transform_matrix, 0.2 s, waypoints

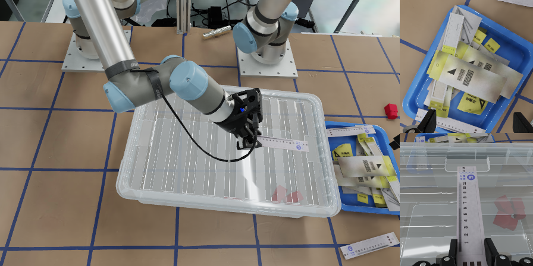R 524 217 188, 7 67 -74, 100 -9 1, 34. L 547 621 227, 0 1 -100, 39 -92 -1, 88. Camera 870 7 830, -49 6 -87, 2 100 6
right matrix: 0.066 0.996 0.067 0.524 0.736 -0.094 0.670 0.217 0.673 0.005 -0.739 0.188; gripper: 0.034
left matrix: 0.919 0.393 -0.002 0.547 0.393 -0.919 0.012 0.621 0.003 -0.012 -1.000 0.227; gripper: 0.088

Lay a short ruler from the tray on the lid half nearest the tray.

right matrix: 0.069 0.996 0.064 0.524 0.738 -0.094 0.668 0.216 0.671 0.002 -0.741 0.185; gripper: 0.056
left matrix: 0.874 -0.486 -0.004 0.548 -0.486 -0.874 0.024 0.624 -0.015 -0.018 -1.000 0.180
